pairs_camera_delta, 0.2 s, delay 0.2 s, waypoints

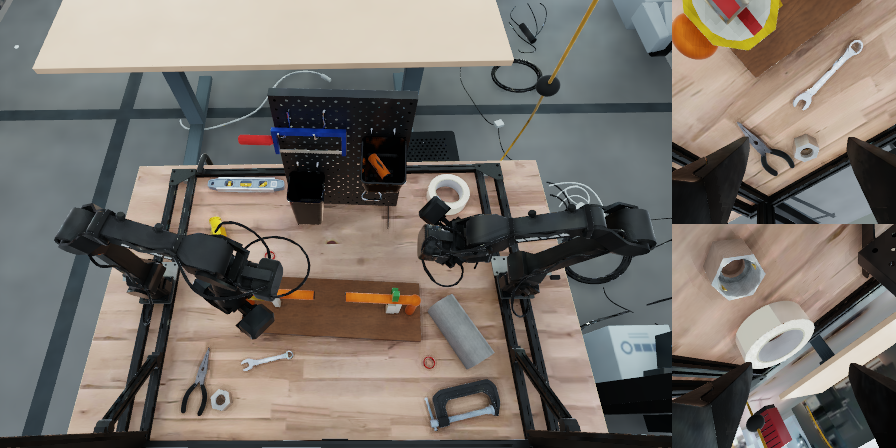R 284 -15 1007, 1 -37 93, -77 -59 -23, 61. L -215 207 864, -3 68 73, 78 48 -40, 61. Camera 1029, -3 -45 -89

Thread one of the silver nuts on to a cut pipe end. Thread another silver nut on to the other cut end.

R: position x=+1 y=+9 z=+18 rotation rx=-3.5 ry=+8.6 rz=-8.6 grip=+1 | L: position x=-10 y=+25 z=+5 rotation rx=-2.3 ry=-0.7 rz=+7.4 grip=+1
